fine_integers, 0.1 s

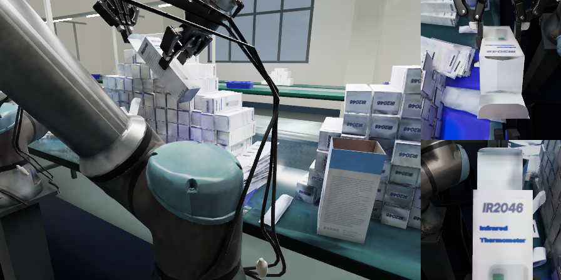R 260 -45 339, 0 70 -71, 100 0 0, 48. L 259 99 404, 0 -41 -91, -100 0 0, 6. Camera -245 -486 347, 80 53 -29, 55 -84 0
25965,-4473,33917,-17652,-17617,-7301,4799,25879,9906,40386,19890,-19915,4228,553

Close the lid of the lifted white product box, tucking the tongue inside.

25959,-4463,33901,-17655,-17596,-7297,4703,25858,7956,40571,19888,-19914,4234,607
